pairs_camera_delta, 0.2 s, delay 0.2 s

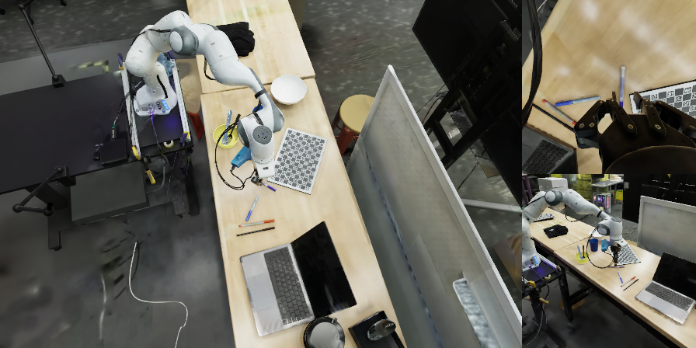R 8 23 1496, 0 46 89, 56 -73 38, 45. Camera 1371, 0 -46 -89

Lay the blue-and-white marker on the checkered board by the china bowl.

position x=+2 y=+0 z=+0 rotation rx=+0.0 ry=-0.1 rz=-0.4 grip=-1
